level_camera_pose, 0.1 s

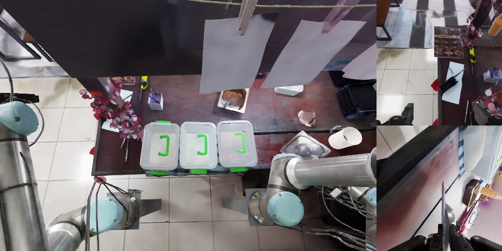R 622 954 174, -43 50 75, -57 -80 20, 11. L -545 571 305, 0 89 46, 100 -1 3, 88. Camera 1094, 0 94 35, 100 0 0
R656739293457550575443420520011 L364643326500589546600499503088

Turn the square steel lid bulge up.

R656744292457540581457412521000
